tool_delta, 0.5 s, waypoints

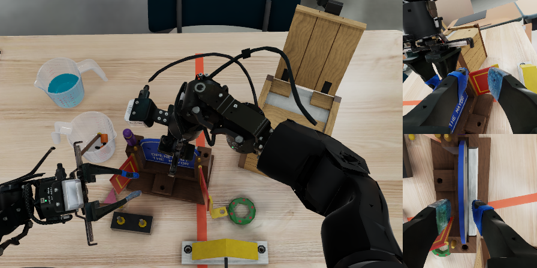R -57 733 321, -31 95 6, 18 0 98, 22. L -104 664 221, 98 5 19, 17 32 -93, 22. Camera 865, 0 90 43, 100 0 0

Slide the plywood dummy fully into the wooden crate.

R508498467500500500502 L500500500500500500501
